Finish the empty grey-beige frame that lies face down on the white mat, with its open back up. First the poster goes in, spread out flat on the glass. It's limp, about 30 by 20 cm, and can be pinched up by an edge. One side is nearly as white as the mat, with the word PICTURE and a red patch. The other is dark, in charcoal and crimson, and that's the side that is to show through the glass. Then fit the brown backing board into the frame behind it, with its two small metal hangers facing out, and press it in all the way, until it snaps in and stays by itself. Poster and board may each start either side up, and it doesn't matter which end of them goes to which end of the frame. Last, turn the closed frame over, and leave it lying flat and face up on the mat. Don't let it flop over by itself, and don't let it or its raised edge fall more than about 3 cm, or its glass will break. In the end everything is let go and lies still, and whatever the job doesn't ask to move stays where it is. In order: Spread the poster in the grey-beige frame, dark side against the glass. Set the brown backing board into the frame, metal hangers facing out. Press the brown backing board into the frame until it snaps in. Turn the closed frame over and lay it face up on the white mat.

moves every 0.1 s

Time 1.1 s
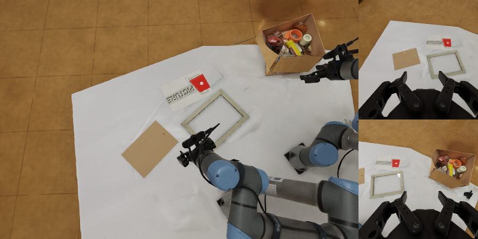C575 R648711362476588541585499552088 L513711279474588539585502552087

L497508509499500499460
L494516518498501498460
L489530533496501497460
L486537541494502497469
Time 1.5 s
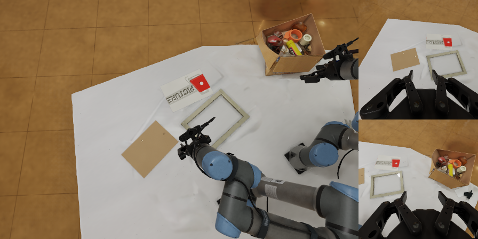C575 R648711362476588541585499552088 L511717287476590536586502552051

L483545550493502496484
L482546551493502495493
L481547553493502495500
L482546553493502496500
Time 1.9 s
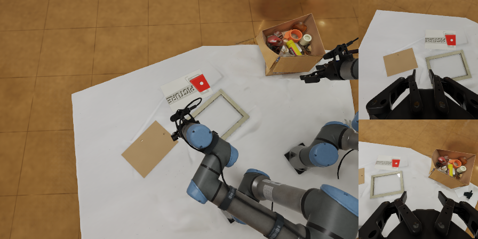C575 R648711362476588541585499552088 L504734305482594528587501549040

L482546553493502496500
L482546553493502496500
L481546553493502496500
L481546554493502496500
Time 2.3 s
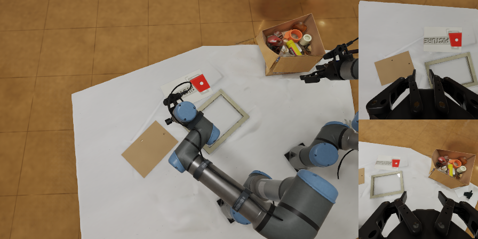C575 R648711362476588541585499552088 L498751324488597520588501547040

L481546553493502496500
L482547553493502496500
L482547553493502496500
L482547553493501496500
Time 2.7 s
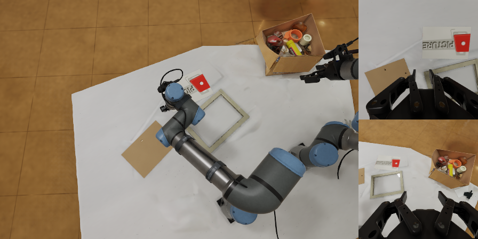C575 R648711362476588541585499552088 L491768343493599512589501545040

L482548551493501496500
L483549549494502496500
L485550545495502497500
L487551542495502497500
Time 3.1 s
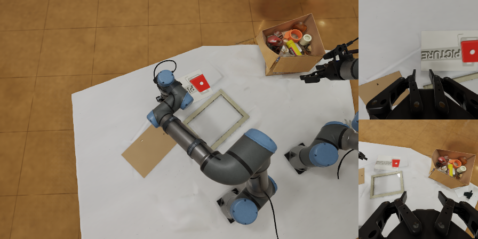C575 R648711362476588541585499552088 L486783358497600505590500543040

L489549534495501498500
L490548529496501498500
L493544520
L495540516
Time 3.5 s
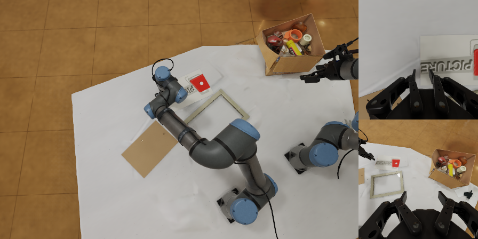C575 R648711362476588541585499552088 L482802370500600500590500543040

L497530510
L498523508
L499512504
L500506502
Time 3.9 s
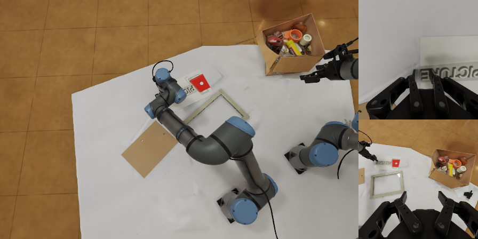C575 R648711362476588541585499552088 L481809372500600500590500543040

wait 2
L501502501
L501503501
L500504500
L500504500
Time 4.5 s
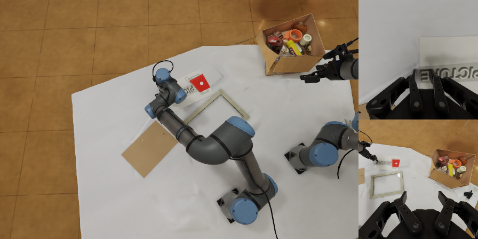C575 R648711362476588541585499552088 L481810372500600500591500543040

L500504499
L500504499
L500504499
L500504500
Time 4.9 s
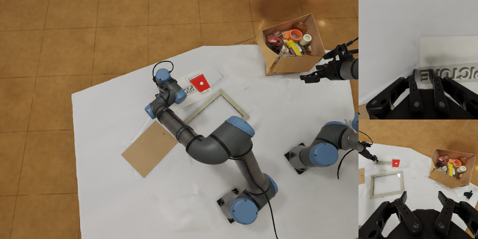C575 R648711362476588541585499552088 L481811372500600500591500543040

L500503500
L500503500
L500503500
L500504500
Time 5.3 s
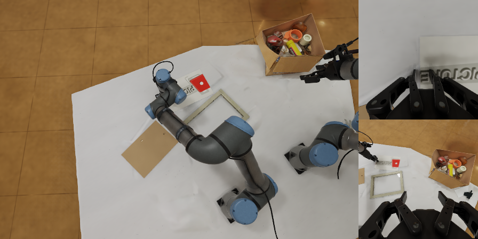C575 R648711362476588541585499552088 L481811372500600500591500543040

L500504499
L500504499
L500503499
L500503500
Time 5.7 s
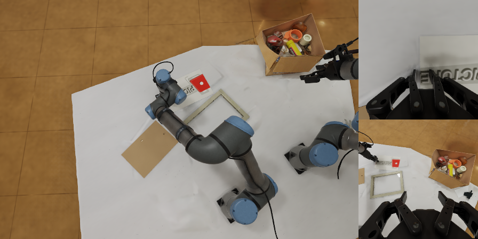C575 R648711362476588541585499552088 L481812372500600500591500543040

L500503500
L500504500
L500504500
L500503499
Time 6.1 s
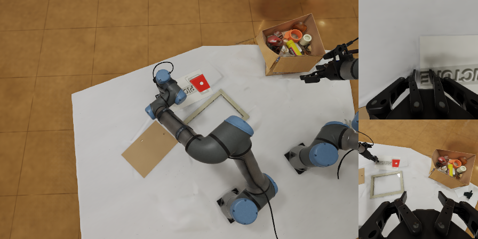C575 R648711362476588541585499552088 L481813372500600501591500543040

L500500500
hold
hold
hold
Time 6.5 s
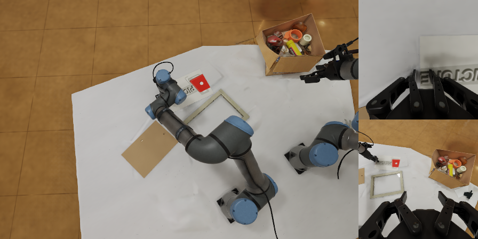C575 R648711362476588541585499552088 L481813372500600500591500543040

L500499500500500500460
L500499500500500500460
L500500500500500500461
L499501499500500500476
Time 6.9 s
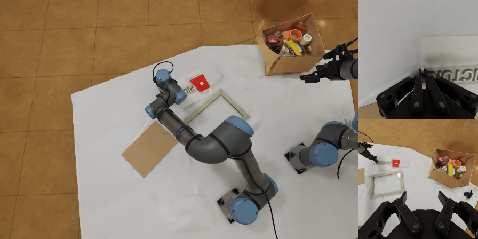C575 R648711362476588541585499552088 L481813372499600500591500542009

L500501499500500500491
L500501499500500500491
L500501499500500500491
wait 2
L502487500
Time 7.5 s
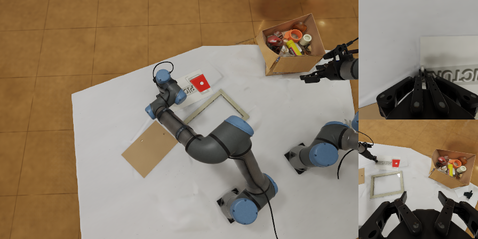C575 R648711362476588541585499552088 L481813372499600501591500542009

L505474502
L508452504
L510440507
L511430507
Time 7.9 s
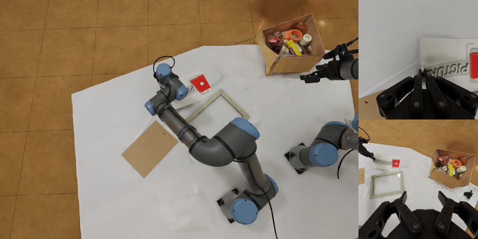C575 R648711362476588541585499552088 L484797373500600500591500542009

L512429507
L512427507
L512428507
L512427507
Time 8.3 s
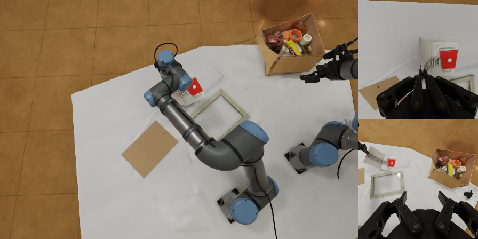C575 R648711362476588541585499552088 L489772375500600500591500542009

L513428507
L516429507
L520430507
L529434507500499500491
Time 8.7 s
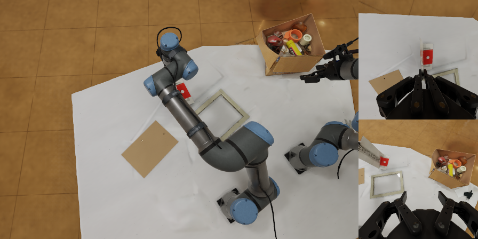C575 R648711362476588541585499552088 L495748378500600500590500543009

L537438506500498500491
L549449506501497501491
L556456505501497501491
L564470504501496501491
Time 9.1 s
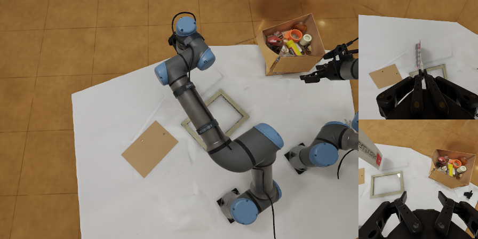C575 R648711362476588541585499552088 L512731380500600500589500546009

L566479503500496500491
L570490502500495500491
L570495502500495500491
L571501501500495500491
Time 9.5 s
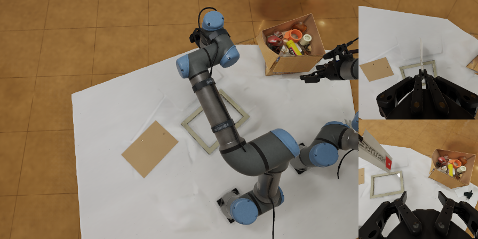C575 R648711362476588541585499552088 L537728380500600500586500551009

L570501501501496500491
L570501502501496500491
L570501502501495500491
L570501502500495500491
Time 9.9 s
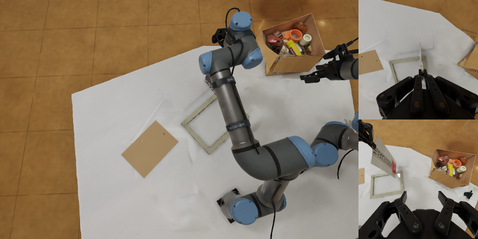C575 R648711362476588541585499552088 L562729381500600500583500556009

L570502501500495500491
L570501501500495500491
L571502501500495500491
L570502501501495500491
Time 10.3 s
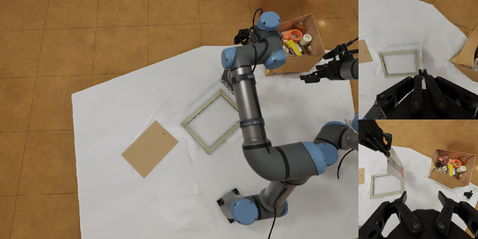C575 R648711362476588541585499552088 L588730381500600499579500561009

L570504500501496500491
L547514485501496500491
L526523471500496500491
L491528461
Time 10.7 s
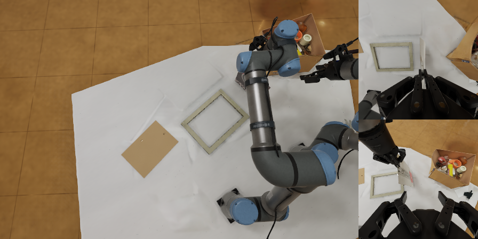C575 R648711362476588541585499552088 L602736377500600500576500565009

L474522463
L459522464
L459521464
L459523464
